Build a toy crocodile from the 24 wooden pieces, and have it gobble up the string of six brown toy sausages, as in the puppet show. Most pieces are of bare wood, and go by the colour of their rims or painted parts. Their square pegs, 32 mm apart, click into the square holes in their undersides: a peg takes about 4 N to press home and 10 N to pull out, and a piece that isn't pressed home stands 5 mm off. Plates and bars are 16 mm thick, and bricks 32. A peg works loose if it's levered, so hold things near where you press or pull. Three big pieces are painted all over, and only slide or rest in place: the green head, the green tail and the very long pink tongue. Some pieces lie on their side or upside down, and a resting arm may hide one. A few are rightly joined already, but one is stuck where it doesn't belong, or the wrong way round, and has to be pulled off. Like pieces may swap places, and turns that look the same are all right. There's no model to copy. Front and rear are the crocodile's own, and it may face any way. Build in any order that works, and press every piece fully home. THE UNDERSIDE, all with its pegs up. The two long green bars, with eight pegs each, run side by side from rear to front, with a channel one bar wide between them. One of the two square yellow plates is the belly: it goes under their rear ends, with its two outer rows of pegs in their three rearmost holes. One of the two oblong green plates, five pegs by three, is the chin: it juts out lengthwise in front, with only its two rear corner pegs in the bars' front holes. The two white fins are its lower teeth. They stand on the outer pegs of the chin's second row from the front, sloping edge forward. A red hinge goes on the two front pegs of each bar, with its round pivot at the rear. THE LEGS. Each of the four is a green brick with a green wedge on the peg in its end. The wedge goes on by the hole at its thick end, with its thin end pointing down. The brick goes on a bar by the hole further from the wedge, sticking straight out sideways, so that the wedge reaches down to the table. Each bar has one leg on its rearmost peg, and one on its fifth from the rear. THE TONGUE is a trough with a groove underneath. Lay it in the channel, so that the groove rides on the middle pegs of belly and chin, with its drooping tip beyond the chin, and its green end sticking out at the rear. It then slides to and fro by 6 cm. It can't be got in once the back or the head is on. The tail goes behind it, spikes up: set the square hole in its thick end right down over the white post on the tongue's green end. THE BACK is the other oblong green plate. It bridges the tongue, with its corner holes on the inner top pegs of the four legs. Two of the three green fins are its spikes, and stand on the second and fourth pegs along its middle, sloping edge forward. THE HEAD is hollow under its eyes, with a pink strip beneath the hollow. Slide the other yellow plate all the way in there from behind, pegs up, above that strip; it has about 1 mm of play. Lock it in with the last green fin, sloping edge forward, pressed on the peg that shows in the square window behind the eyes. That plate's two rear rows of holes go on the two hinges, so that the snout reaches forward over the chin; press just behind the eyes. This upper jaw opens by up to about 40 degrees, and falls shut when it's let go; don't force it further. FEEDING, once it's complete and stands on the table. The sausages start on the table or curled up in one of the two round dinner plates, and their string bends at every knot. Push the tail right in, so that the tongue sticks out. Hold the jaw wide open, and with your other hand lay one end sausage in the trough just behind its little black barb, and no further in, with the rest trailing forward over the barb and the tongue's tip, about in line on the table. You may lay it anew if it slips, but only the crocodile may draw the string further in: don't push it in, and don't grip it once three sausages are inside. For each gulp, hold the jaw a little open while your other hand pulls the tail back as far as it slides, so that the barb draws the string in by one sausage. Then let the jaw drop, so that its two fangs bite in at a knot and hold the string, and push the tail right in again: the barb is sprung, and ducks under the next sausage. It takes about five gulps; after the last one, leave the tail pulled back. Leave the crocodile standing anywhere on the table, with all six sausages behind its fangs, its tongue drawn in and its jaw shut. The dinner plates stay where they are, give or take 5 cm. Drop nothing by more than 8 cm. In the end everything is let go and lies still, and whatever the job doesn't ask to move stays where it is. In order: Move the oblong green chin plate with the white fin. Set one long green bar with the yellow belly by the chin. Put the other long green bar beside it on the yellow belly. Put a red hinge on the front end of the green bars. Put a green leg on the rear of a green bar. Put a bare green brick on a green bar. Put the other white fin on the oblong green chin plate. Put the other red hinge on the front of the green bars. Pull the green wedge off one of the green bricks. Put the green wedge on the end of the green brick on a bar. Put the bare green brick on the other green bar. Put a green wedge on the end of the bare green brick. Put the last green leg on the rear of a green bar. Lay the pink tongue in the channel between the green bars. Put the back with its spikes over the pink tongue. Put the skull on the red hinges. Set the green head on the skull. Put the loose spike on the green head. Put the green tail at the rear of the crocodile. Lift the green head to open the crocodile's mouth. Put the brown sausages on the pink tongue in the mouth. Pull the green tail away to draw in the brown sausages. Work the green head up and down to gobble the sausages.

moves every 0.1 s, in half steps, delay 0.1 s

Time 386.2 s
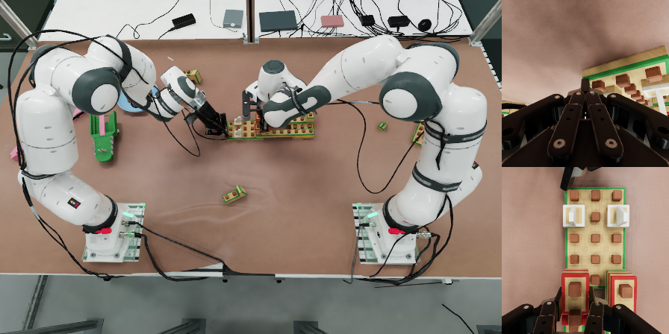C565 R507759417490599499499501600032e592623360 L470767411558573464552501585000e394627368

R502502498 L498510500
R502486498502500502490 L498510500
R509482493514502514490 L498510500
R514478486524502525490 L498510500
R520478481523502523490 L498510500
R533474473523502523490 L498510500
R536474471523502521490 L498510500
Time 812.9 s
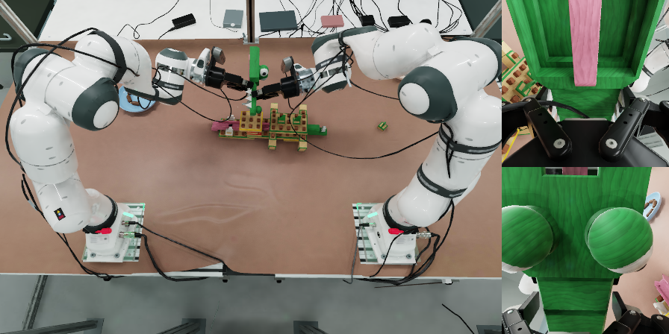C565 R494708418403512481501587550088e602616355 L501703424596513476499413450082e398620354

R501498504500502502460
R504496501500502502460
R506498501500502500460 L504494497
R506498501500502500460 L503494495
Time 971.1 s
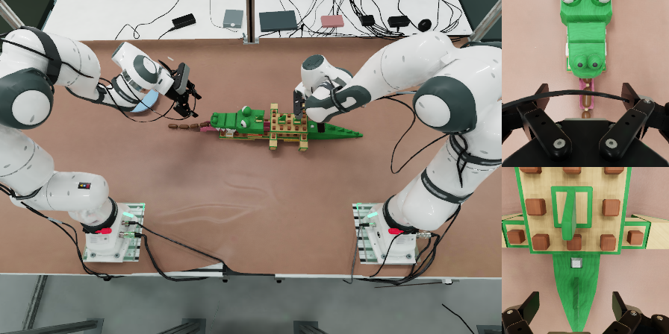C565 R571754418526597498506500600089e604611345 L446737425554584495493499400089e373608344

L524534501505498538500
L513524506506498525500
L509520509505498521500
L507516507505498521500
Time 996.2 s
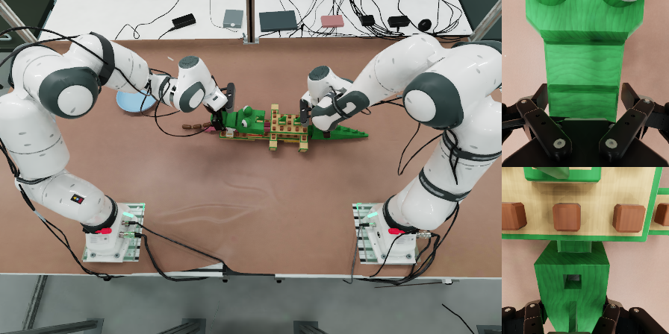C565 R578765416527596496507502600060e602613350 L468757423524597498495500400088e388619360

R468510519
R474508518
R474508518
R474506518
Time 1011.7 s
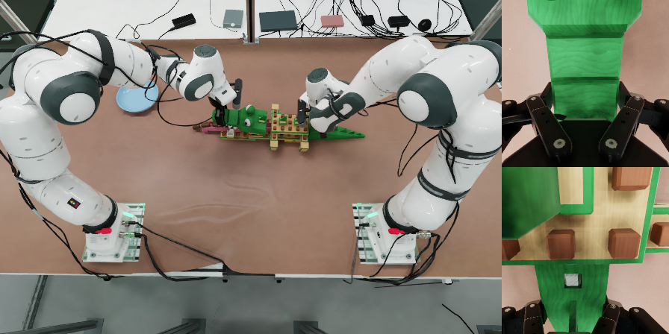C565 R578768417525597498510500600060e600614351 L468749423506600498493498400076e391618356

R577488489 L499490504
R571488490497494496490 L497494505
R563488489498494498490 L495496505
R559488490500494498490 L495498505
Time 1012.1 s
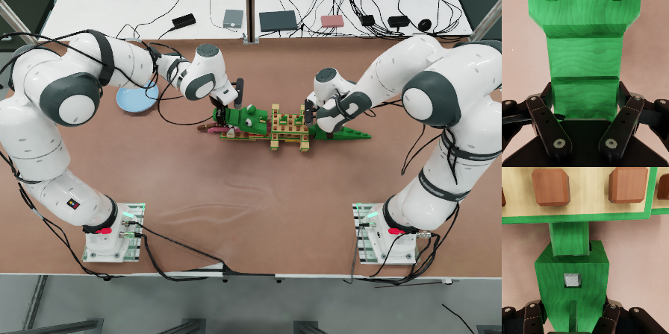C565 R584768416525597497511500599060e602613350 L468748423506600499493499400076e391617355

R559488490500492498490 L495500505
R559488490499492496490 L495500505
R557488490497492496490 L495500505
R549488491497494496490 L495500505
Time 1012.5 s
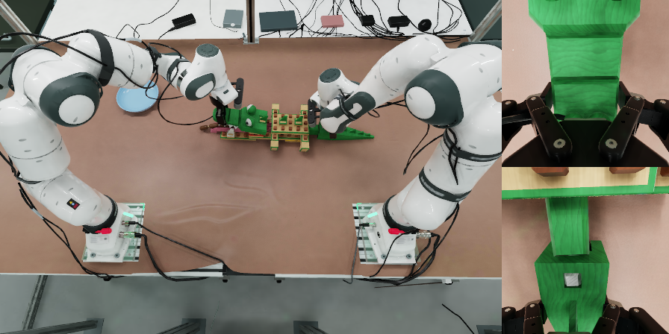C565 R587768416525597498511500599060e604613350 L468748423506600499493499400076e391617355

R543488490497492496490 L495500505
R535488491497492496490 L495500505
R529488492497492496490 L495500505
R529488492497492496490 L495500505
R529488492497492496490 L494500503
R529488492497492496490 L496500503
R529488492497492496490 L496500503
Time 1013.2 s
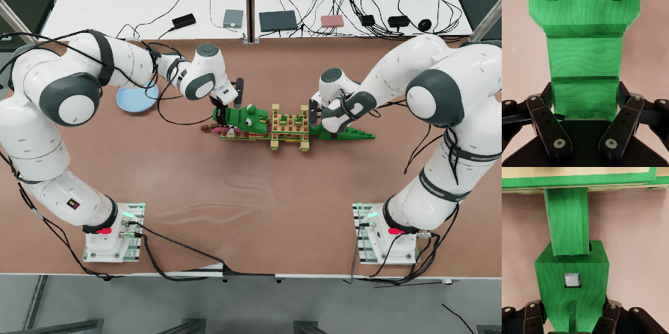C565 R587768416525597498510500599060e604612350 L468748424506600499493499400076e391617355

R529490492498494498490 L496500503
R523490491 L496500503
R515492492 L496500503
R505496493 L496500503
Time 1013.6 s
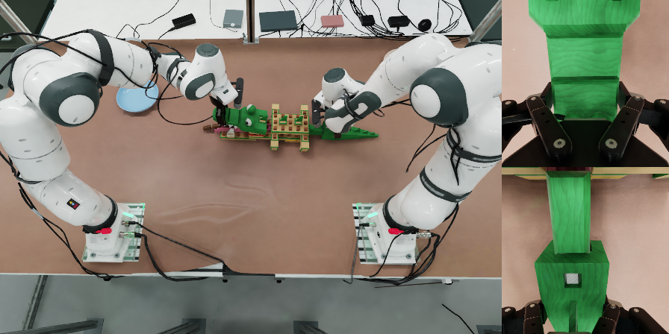C565 R591766416525597498508500600060e606611349 L468748424506600499493499400076e391617355

R501500496 L496500503
R501502496 L496502503
R501504496 L496502501
R501504496 L496502503
R502502498 L496514501499500492490
R502502498 L494526501499500482490
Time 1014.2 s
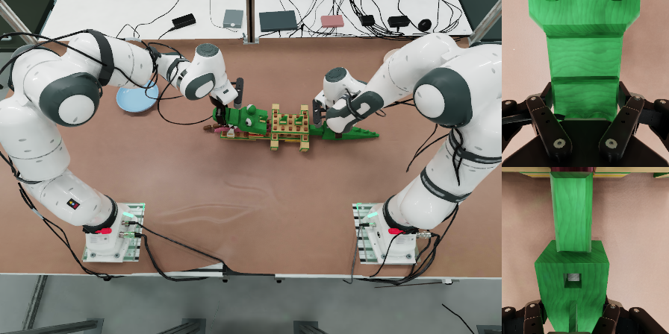C565 R591766415525597498507500600060e607611348 L468748424506600499492500400076e391617356

L494538499498500474490
L491546495495498468490
L493536495495498477514
L495524495496498484513
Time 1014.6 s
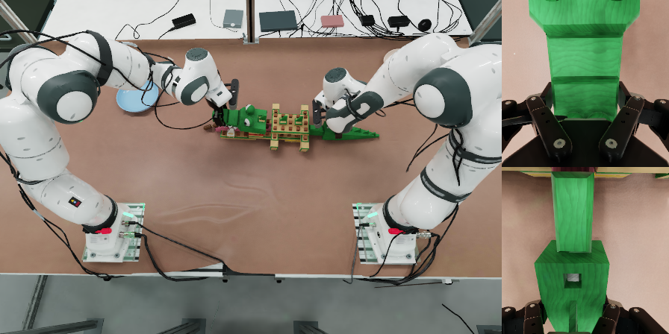C565 R591766415525597498507500600060e607611348 L467752424518598499492501400076e389617357

L497516494495498493513
L501512492495498495509
L512510482495500495500
L521510475495500495500
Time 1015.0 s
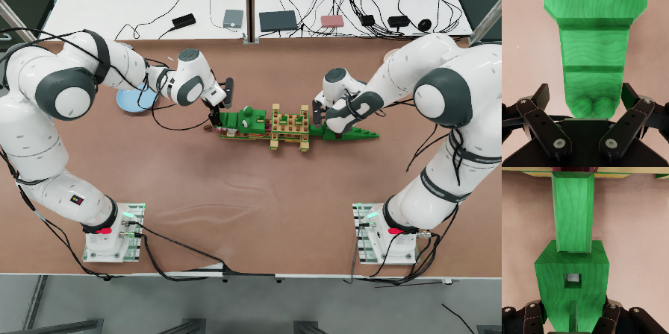C565 R591766415526597498507501600060e607611348 L464753427519598500493501400089e388617358

L523510475495500495500
L518508481
L511506490
L506506499
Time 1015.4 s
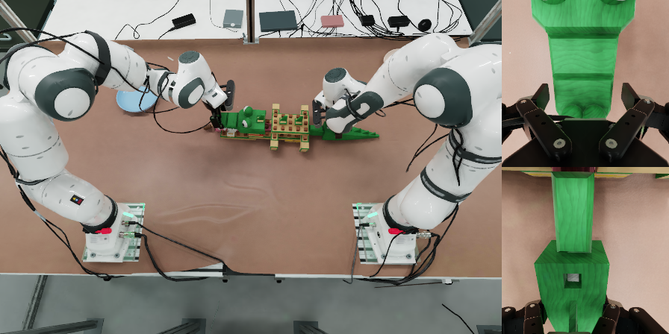C565 R591766415526597498507501600060e607611348 L467754423521598498493499400089e388617358

L503504504
L503504504
L501504504
L503510504
L502516502
R495504505 L504520501500498498500
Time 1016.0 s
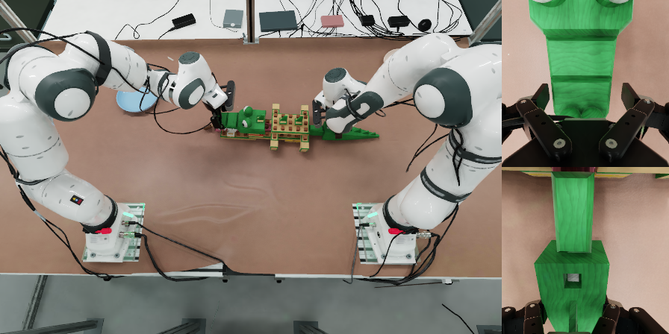C565 R591766415526597498507501600060e607611348 L467754423522598498493499400089e388618358

R487506510500498500490 L506522501499498496500
R475506510 L504520499499498494500
R463506511 L502516500499500494500
R451506511 L502510498499500496460
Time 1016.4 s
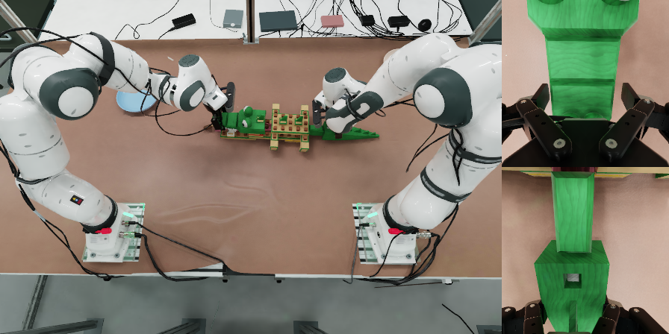C565 R591766415526596497507501600060e607611349 L468757424524597498494500400089e389619360

R437506513 L500504498500500498460
R425506513 L500500498500500498460
R415506512 L499500496498500498460
R411508511 L499508496499500494460
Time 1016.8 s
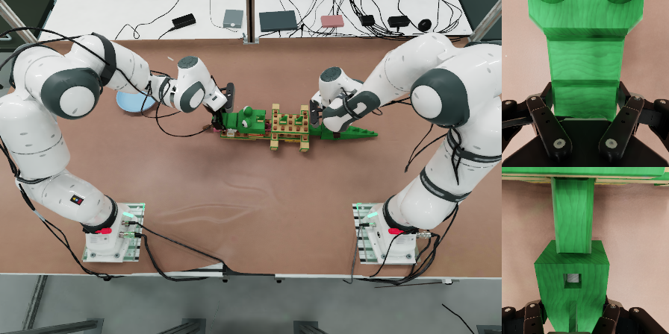C565 R588766416528596497506501600060e605612349 L468758424525597499494500400076e389619360

R410508509 L499514496499500490460
R414508508 L499514496499500490490
R418508508 L499514496
R422508507 L499514496
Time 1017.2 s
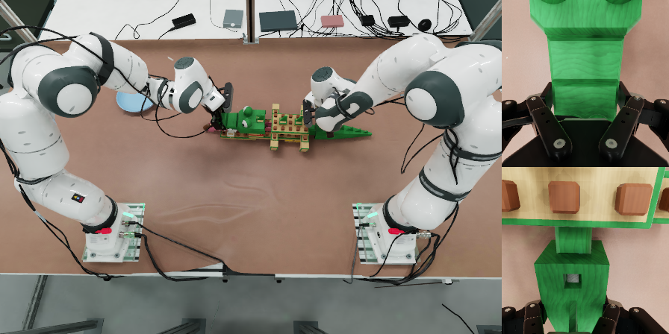C565 R581766416528596498506501600060e602613350 L468758424529596498494500400076e387619361

R424508507 L499516496
R428508506 L499516496
R430508506 L499514496
R438508505 L499514496
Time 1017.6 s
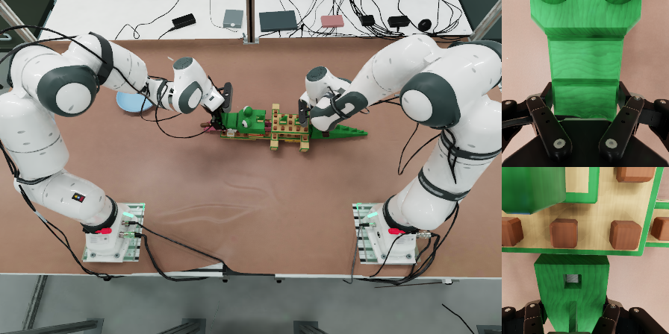C565 R578766417528596497506501600060e601614350 L468758424530595498494500400076e387619361

R444508504501502506490 L497516496
R454508503501502506490 L499516496
R460508504503502506490 L499514496
R466508503503502506490 L497516496
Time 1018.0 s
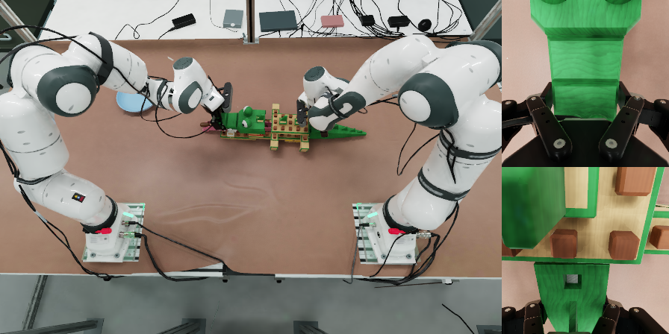C565 R577766417529596497506501600060e600614351 L468758424530595498494500400076e387619361

R472508502503502506490 L499516496
R472508502501502506490 L499514496
R472508502501502506490 L499516496
R472508502501500506490 L499516496
R472506502501500506490 L499514496
R472506502501500506490 L499514496
R472506502503500506490 L497516496
R472506504503500506490 L497516496
R476506503 L499514496
R484504504 L497516496
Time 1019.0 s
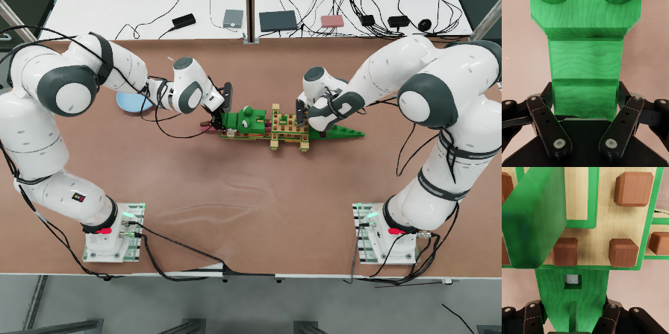C565 R575766417527596497507501600060e600614351 L468758424530595498494500400076e387619361

R490502503 L499514496
R490500503 L497514496
R490500503 L497516496
R490500503 L497516496
R494498503 L500494498499500510490
R500496500 L502474500501500518490
L504460499502500528490
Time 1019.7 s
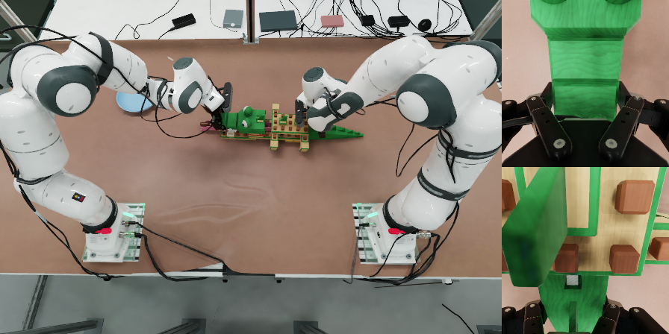C565 R575767417527596497507501600060e599615351 L468758424529596498494500400076e388619361

L506448499503500534490
L508438499503500536490
L512430498505500538490
R510496499 L512440498506498527490
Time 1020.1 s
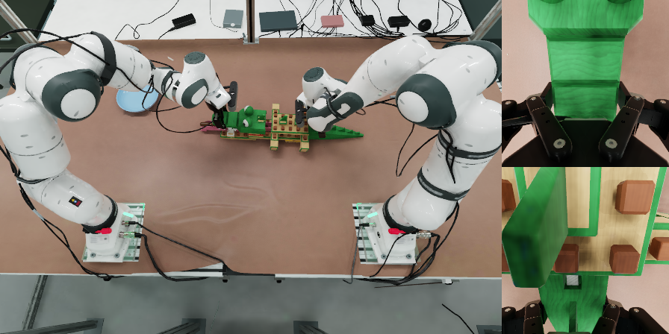C565 R575767417527596497507501600060e599615351 L468754424514599498493499400076e390619358

R520496497 L510454499505498518490
R536496495 L508466499505498509490
R550494493 L508472499505500507490
R565494491 L508474499505500507490
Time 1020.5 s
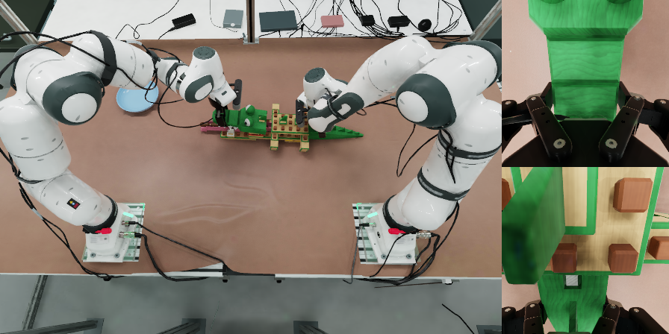C565 R575767417525597498507500600060e599614351 L468751424509600498494498400076e392618357

R581490488 L506474501505500507490
R593490487 L506474501505500507490
R595488486 L504476501505500505490
R585488486 L502480502
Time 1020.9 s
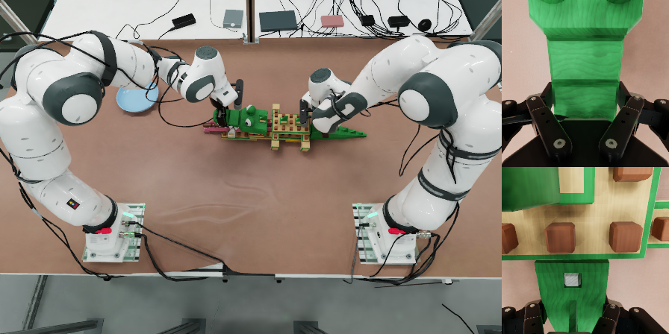C565 R580768417524597499509499600060e601614351 L469750423507600499494499400076e392618356

R579488485 L498486502
R573488486497496496490 L497492505
R569488486497496496490 L495498505
R569488486497496496490 L493502505
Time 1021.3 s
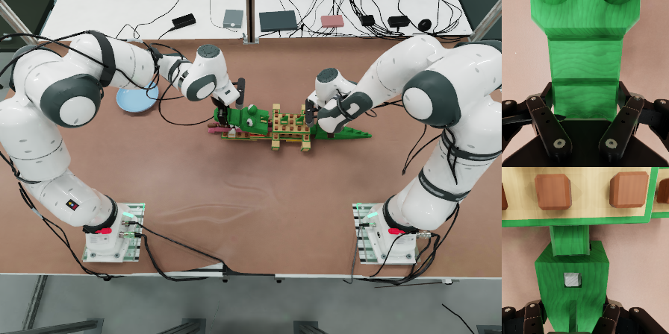C565 R584768417524597498509499600060e603613350 L470748423507600500494500400076e392617355

R569486486497496494490 L492502503
R564486485497496494490 L492504503
R559486486497494494490 L492504503
R553486486497494496490 L492504503
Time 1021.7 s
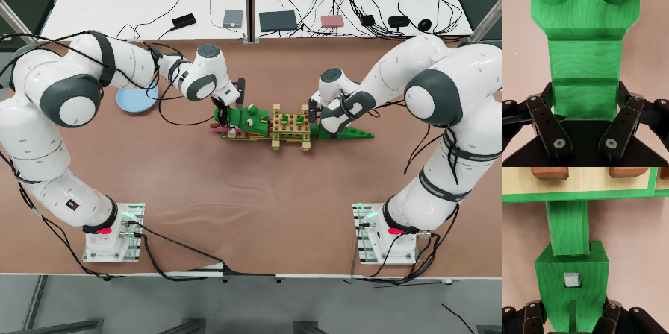C565 R587768417524597498510499599060e603613350 L470748423507600500494500400076e392617355

R543486488497494496490 L492504503
R536486487497494496490 L492504503
R535486487497494496490 L492504503
R535486487497494496490 L492502503
R535486487497494496490 L492502503
R535486487497494496490 L492502503
R535486487497494496490 L492502503
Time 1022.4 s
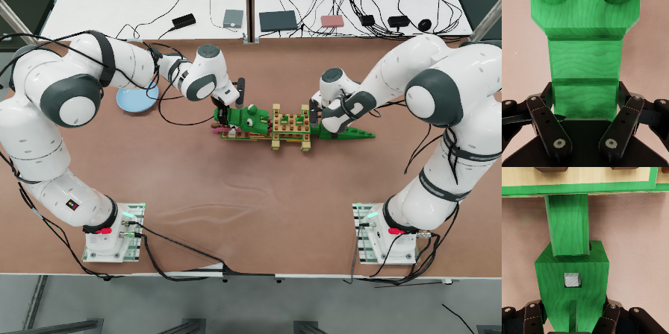C565 R588768417524597498509499600060e604612350 L470748423507600500494500400076e392617355

R533488487497496496490 L492502503
R527488488 L494502503
R515490490 L494502503
R505494493 L494502503
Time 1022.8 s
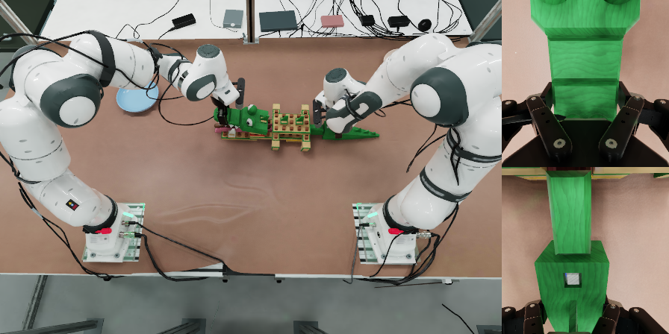C565 R592767416525597498508500600060e606611349 L470748423506600500494500400076e392617355

R501498494 L494502503
R501502496 L494502503
R502502498 L497500505
L497500505
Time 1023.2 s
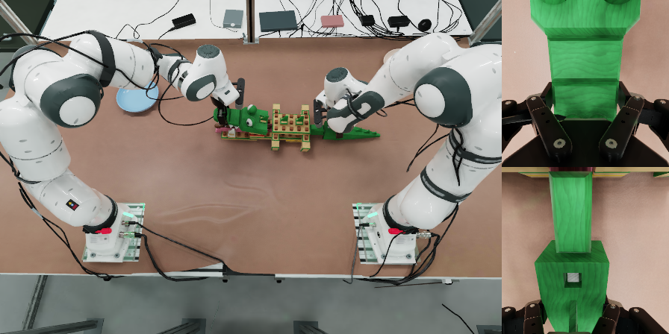C565 R592766415525597498507500600060e607611348 L470748423506600500494500400076e392617355

L497500505
L496512503499500492490
L494524501499500482490
L494536501498500474490
L493542497495498468490
L495530497497498476514
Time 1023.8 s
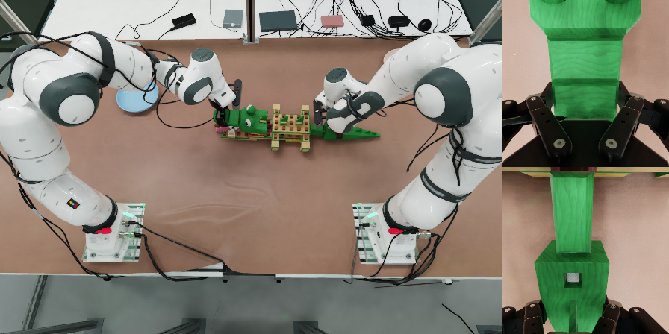C565 R592766415526597498507500600060e607611348 L469752424515599501493502400076e391617356

L497518496496498484513
L499508496495498493513
R503502504 L503502495495498495509
R503502504 L517500490497500492500
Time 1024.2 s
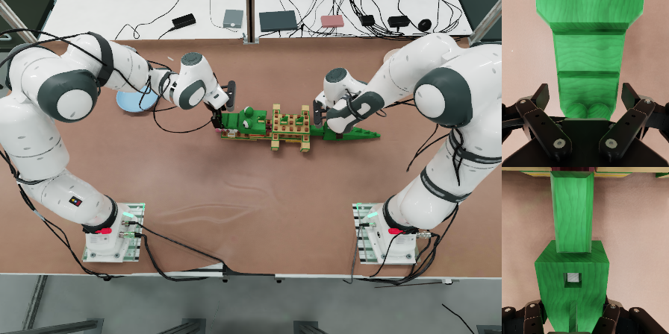C565 R592766415526597498507501600060e607611348 L465754426519598501494502400088e389618358

R503502504 L526498482497502492500
R501502504 L528498482497500492500
R501502504 L520500487
R501502504 L509500495
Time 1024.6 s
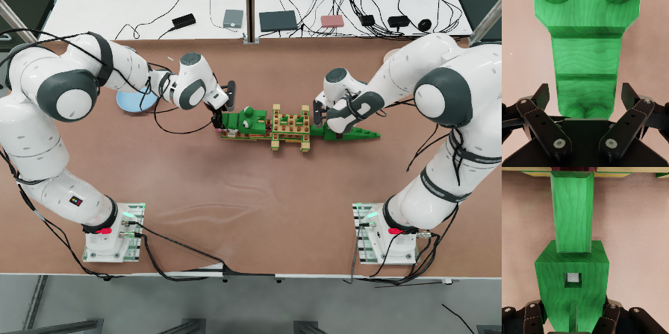C565 R592766415526597498507501600060e607611348 L468754423522598499494501400088e389617358

R501502504
R501502504
R501502504
R501502504
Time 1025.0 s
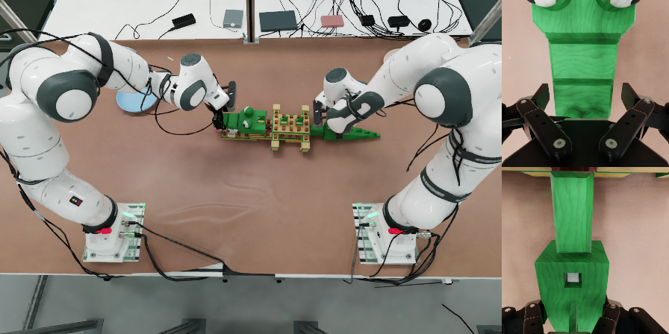C565 R592766415526597498507501600060e607611348 L468754423522597499494501400088e389618358

R501502504 L498508502
R501502504 L498514502498500500500
R495504507 L500518502498500498500
R490506512500498500490 L502524502
R477506511 L502524502497500496500
R465506511 L504524501497500494500
R451506511 L507520503497502494460
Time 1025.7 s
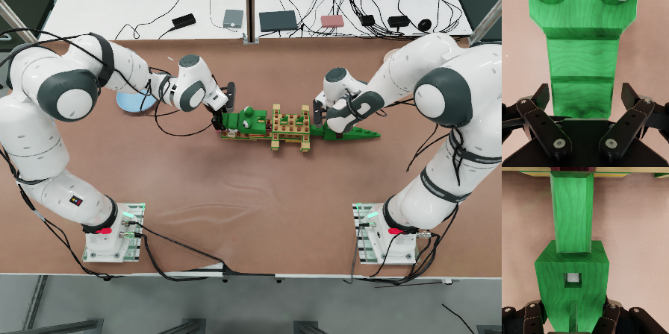C565 R592766415527596497507501600060e607611348 L468756423524597499494500400088e389618358

R437508513 L507516503499502496460
R425510513 L507512503500500498460
R417512512 L508510497498500498460
R413512510 L508518497497500494460
